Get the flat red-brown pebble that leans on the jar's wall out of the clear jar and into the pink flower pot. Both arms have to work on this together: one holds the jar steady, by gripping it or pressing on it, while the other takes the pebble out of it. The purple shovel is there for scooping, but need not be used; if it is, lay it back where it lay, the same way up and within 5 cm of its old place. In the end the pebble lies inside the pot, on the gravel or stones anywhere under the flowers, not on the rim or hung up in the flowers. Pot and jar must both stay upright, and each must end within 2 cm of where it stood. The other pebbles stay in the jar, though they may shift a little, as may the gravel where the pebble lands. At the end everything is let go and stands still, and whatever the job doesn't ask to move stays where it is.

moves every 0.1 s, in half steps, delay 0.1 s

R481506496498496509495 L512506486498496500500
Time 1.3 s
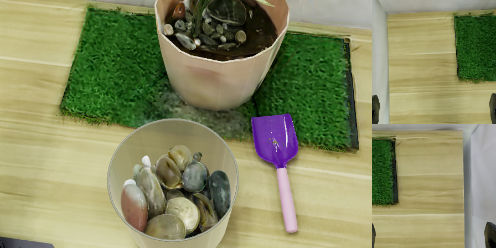C562 R602612337507590544599500485098 L427609362507588548599502483098

R462512491493492518495 L521510474496494501500
R436520486491486528489 L536516454496488499489
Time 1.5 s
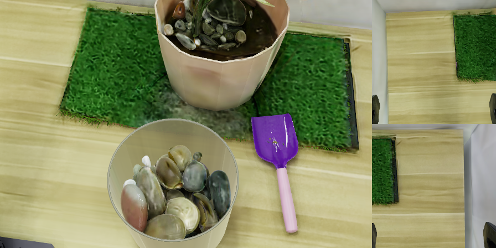C562 R602612336505590543599501486095 L428610362507588547599501483098

R418524487491482536492 L541512439496482499489
R429520491492484532500 L529506448498482498495
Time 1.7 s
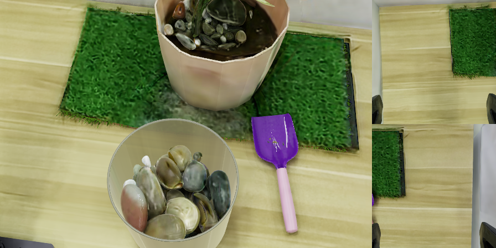C562 R598614335498592539599507489088 L432612358507589544599501483091

R423516490493484536491 L525508450498478498493
R414518488491484540491 L531516447496476501493
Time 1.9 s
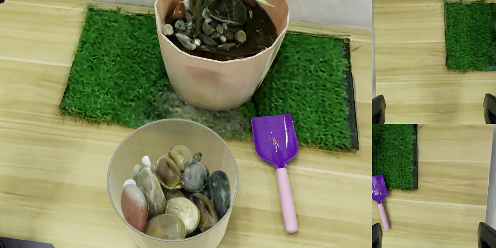C562 R592616334490593537599514492084 L436613354506590544599500486086

R426518488492486534500 L526512454496480501500
R422516486493486536492 L522510455498476500493
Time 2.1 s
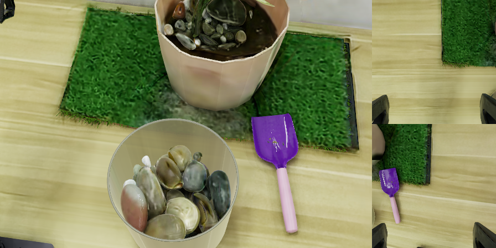C562 R587618333480592533597522496077 L439615349505591541599500488081

R415516484491484540492 L527514448498474500493
R426510484493486536500 L522512457498478498500
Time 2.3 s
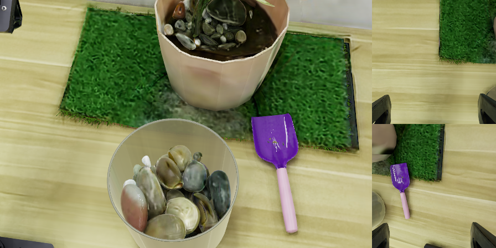C562 R581620331470591528595532499070 L444617344503592539600501491075

R421508482493486538491 L520510457500472498493
R413510480493484540491 L526514452500472498493
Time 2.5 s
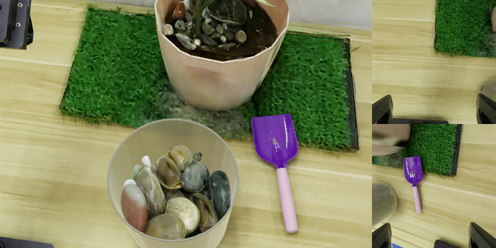C562 R577621331463590525593538501067 L446618341502593538600501494073

R425508482494486534500 L521512459500476498500
R423504482495486538491 L521510461504472491493
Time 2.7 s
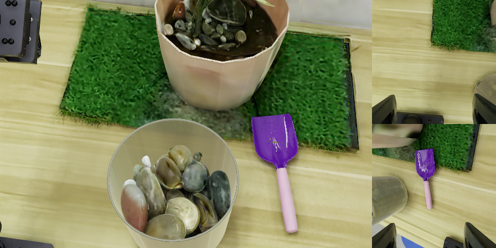C562 R570624329453586518588548503061 L450620336500594535600501497068

R415504482496484542491 L528512454506472489493
R426502484497486535500 L521510459506476489500
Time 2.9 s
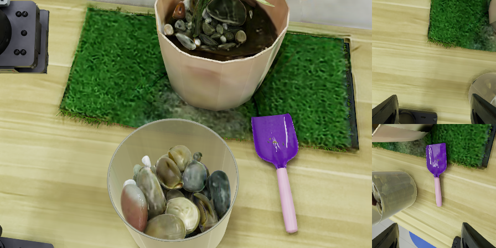C562 R566625328448584516585553504055 L452621333501593536600499499063

R423500482495486538492 L523512459503472485493
R417502481494486542492 L528514454503472483493
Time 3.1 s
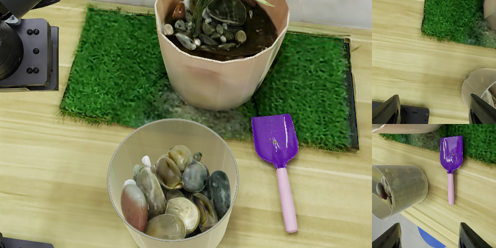C562 R561627327440579511580559506051 L455622329502593536600496503060

R429500481495488536500 L523512463501476485500
R425498480493488538491 L525514463497472486493
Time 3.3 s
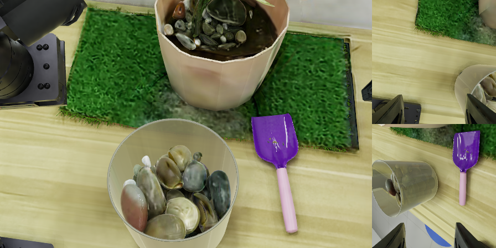C562 R555629326434574507575566507045 L458623325505593536600493506055

R417500479492486542491 L531516458493472487493
R429498479491488536500 L526516465494476489500
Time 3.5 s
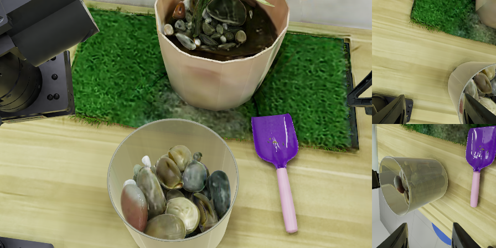C562 R550630325428569503569571509038 L461624322507594535599489510050

R426496477489488541492 L530522464491474494491
R421500479488486543492 L538526456487474496491
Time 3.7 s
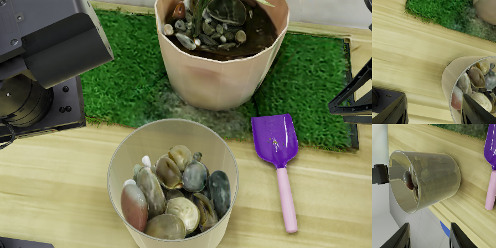C562 R545632323423563499563577510034 L464626319507594533598487515047

R432500476487488537500 L534524463487478498500
R430500477483488540491 L536528463486478503500
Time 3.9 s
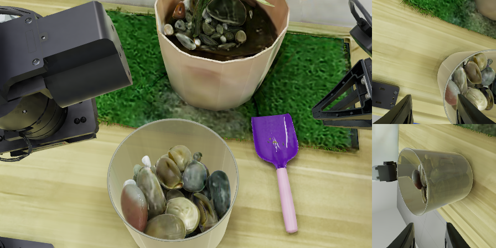C562 R539633322418557495556582511029 L468628315506595531597488519040

R423502478482486542491 L543530459485478507500
R434502476480486536500 L538526464487482507500
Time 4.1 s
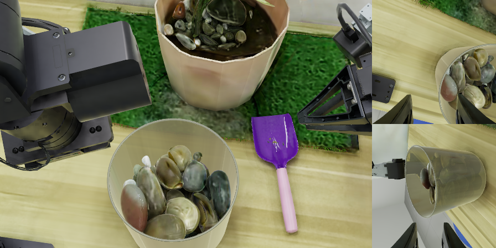C562 R534634322414550492548586513022 L470630313503596528597490523040

R437500471477486537491 L541524470487480507500
R438498475480488536491 L544518473489480504500
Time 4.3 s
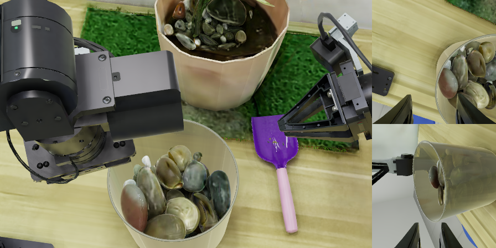C562 R529636320410542487541590512018 L473634310497597525596496527040

R440500473476486535500 L548520475489482506500
R460496473472490524500 L535510481492486501500
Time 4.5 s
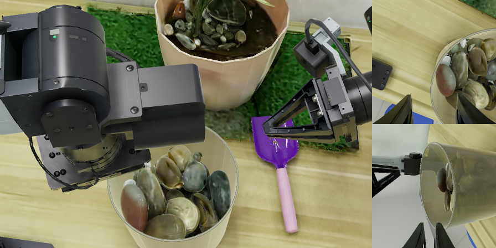C562 R523637320407534484532593515012 L476636308492597522595500532040

R469496475473492519495 L532504484493488497495
R470496479479492520495 L534500485495488493495
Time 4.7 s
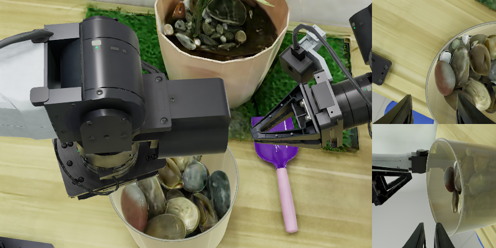C562 R520638319406529481527596511009 L478638307488597520594504535039

R471496475479490518500 L534504487495490495500
R477496474476490513500 L530504488495492495500
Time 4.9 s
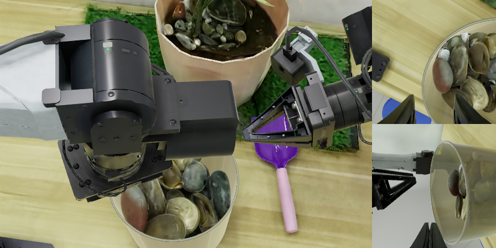C562 R518638319405524480522597512003 L480639306488598518593505537036

R481496475478492510500 L528502488495492495500
R482498479482492512500 L528500488495494493500
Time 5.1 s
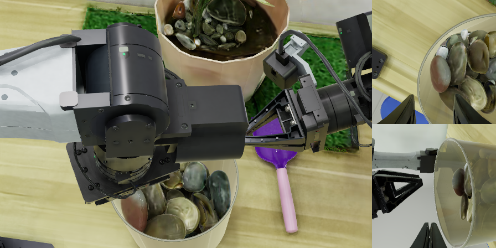C562 R516638318405520478518598510003 L481641306487598517592506539036

R484500479480492510500 L528500488495494493500
R485500476477490508500 L526500489495494495500
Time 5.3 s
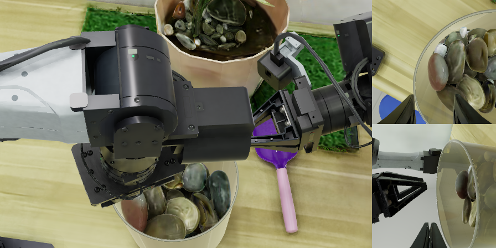C562 R514638318404517477515598511003 L482641305486598516591506540036

R488502478476490504500 L524498489497496494500
R492502479480492502500 L521496492499496494500
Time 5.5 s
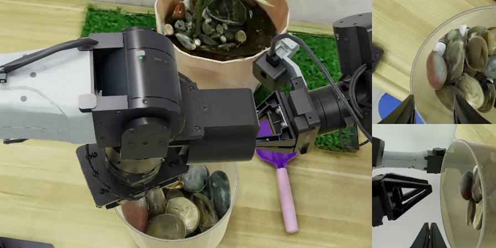C562 R513638318404514476512599509003 L483642305486598515591507541036

R497502484486494501500 L517492493499498494500
R499500486490494500500 L515490495499498494500
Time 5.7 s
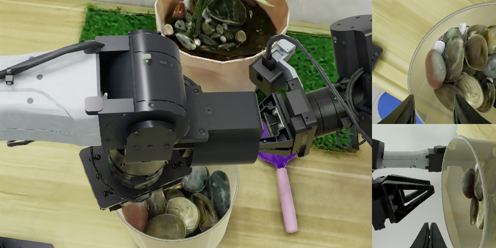C562 R512638317404513474512599505003 L484642305486598515590507542036

R499500486494494501500 L515490495499500494500
R498496488496494503500 L515492495499500494500
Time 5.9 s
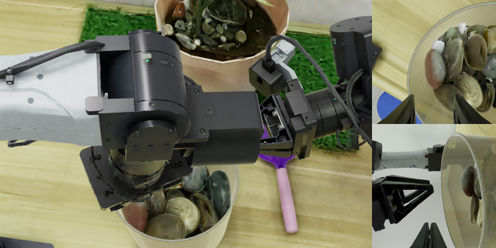C562 R512639317404513474513599502003 L484642305486598515590506542036

R498494490499494504500 L511494496
R500498490 L506498497
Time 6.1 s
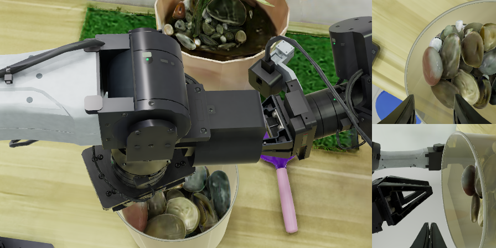C562 R512639316404513473513599502003 L485642304487598514591505542036

R501500494 L504498497
R499502496
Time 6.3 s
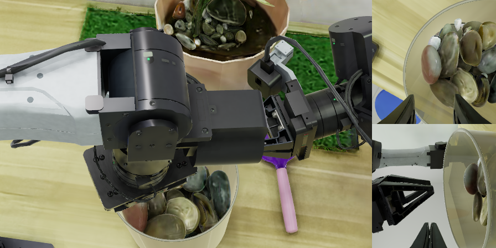C562 R512638316405512472512599502003 L485641304488598514590505542036

hold
hold
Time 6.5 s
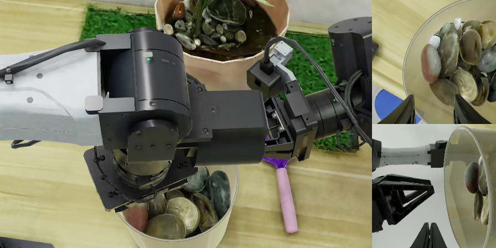C562 R512638315405511471511599501003 L486641304488598514590505542036

hold
hold
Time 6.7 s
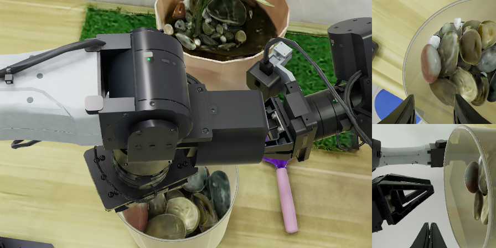C562 R512638315405511471511599501003 L486641304488598514590505542036

hold
R499524496 L498510500497498505500
R498548490 L496522499496498509500
R498554488 L490540500491494518500
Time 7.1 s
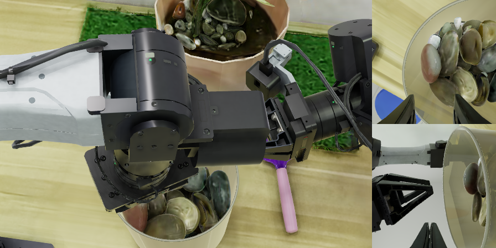C562 R512640315405511471510599504003 L486642304487598514590506542036

R499546492493502495500 L484554499488492525500
R500534500495502497500 L477566498485492529500
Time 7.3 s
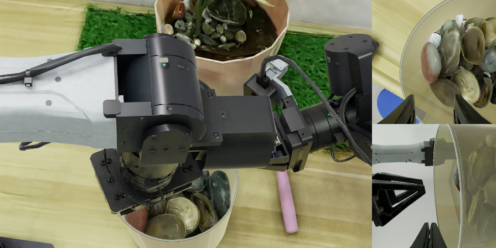C562 R512645314405510471510599503003 L486644303484598512590510543036

R499532504 L474568501485492529500
R499522504 L476548501490494520500
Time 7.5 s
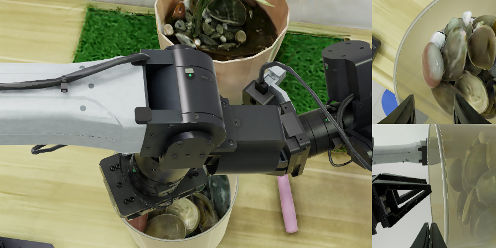C562 R512647313405510470510599502003 L486649303478597508588517544036

R501516504497504496500 L476542503494496513500
R501518504497506494500 L478538504495498507500
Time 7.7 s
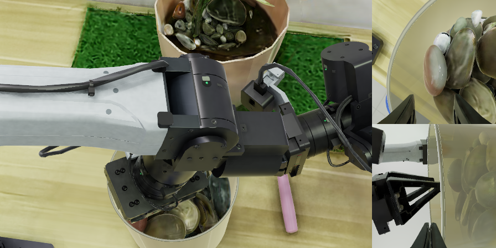C562 R512647313405509469509600503003 L486653303474596506587521545036

R501516504497506494500 L477538506497498507500
R501518504495506493500 L476526504498500509500
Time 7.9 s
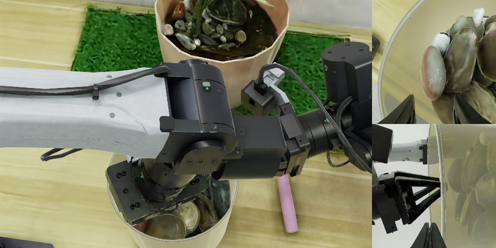C562 R512647313405509470508600504003 L486655303474596505587521545036

R501518504495506493500 L478514504498500509500
R501516504495506493500 L480510504497500507500
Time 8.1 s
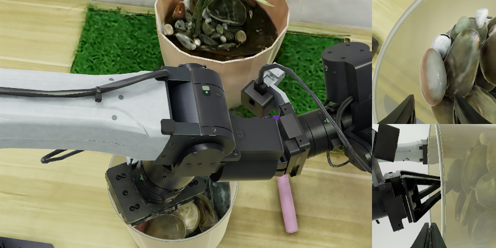C562 R512647313405509470508600504003 L485657303473596505586521546036

R501514504495504495500 L480510504497500507500
R501514504497504494500 L480510504497500507500
R501514504497504494500 L480510504497500507500
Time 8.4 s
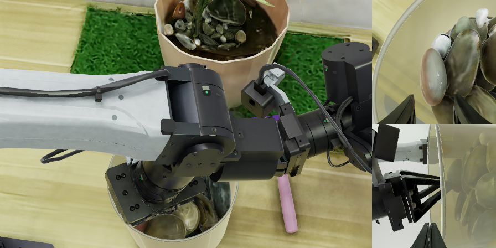C562 R512647313405509470508600504002 L485657303473596505586522546036

R501514504497504494500 L486506503
R501514504497504496505 L492504501
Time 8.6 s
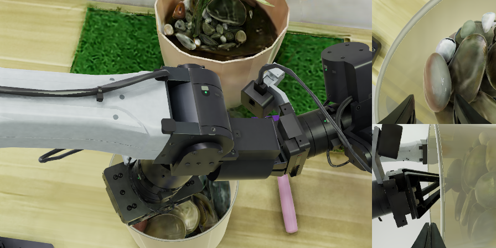C562 R512647313405509470508600504002 L484658303471596504586524546036

R501512504497504496505 L492508501
R500514502495504495500 L492514501
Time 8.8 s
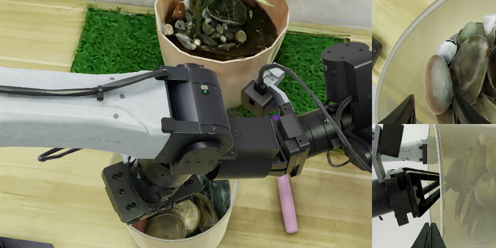C562 R512647313405509469508600504003 L483658304471596504586524546036

R500516502495504495500 L492516500
R500516502495504495500 L491514498500502502494
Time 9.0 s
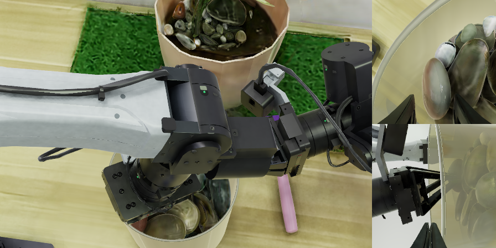C562 R512647313405509469508600504003 L483659304471596504586524546035

R500516502495506495500 L489516496500502502494
R500516502495504495500 L491516498
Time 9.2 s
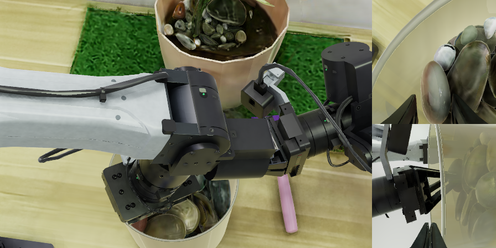C562 R512647313405509469508600504003 L483661304471596505586524546031

R501516504495504493500 L493510497
R501514504495504493500 L491506496
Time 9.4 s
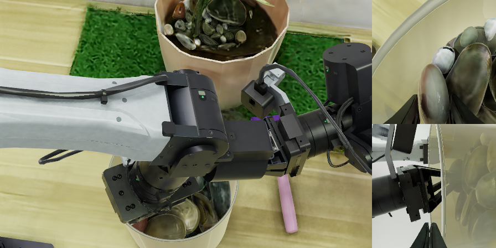C562 R512647313405509469508600504003 L483662305471596505586523546029

R501514504499504494500 L491506496
R501514504499506496500 L491506496
